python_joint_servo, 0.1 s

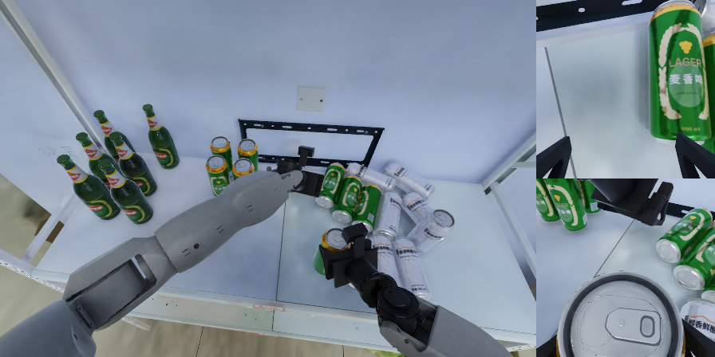R joints -2 -46 47 127 -48 -27 -34, 436 -53 169, 77 39 -51, 45 -89 -1, 66. L joints 33 26 -52 -86 80 43 -38, 666 24 93, 52 -27 -81, -26 -95 16, 80. Torso joints -37. Base. Head 8 52. Camera 149 68 767, 61 9 -79, 15 -99 0
right.servo_j([-0.043, -0.810, 0.827, 2.221, -0.839, -0.466, -0.601])
right.gripper.move(0.066)
left.servo_j([0.583, 0.462, -0.911, -1.503, 1.395, 0.752, -0.668])
left.gripper.move(0.080)
torso.move(-0.037)
base.move(0.000, 0.000, 0.000)
head.move(0.140, 0.913)

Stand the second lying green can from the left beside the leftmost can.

right.gripper.move(0.025)
left.servo_j([0.663, 0.386, -0.921, -1.371, 1.494, 0.846, -0.682])
left.gripper.move(0.081)
base.move(0.000, 0.000, -0.001)
head.move(0.140, 0.915)
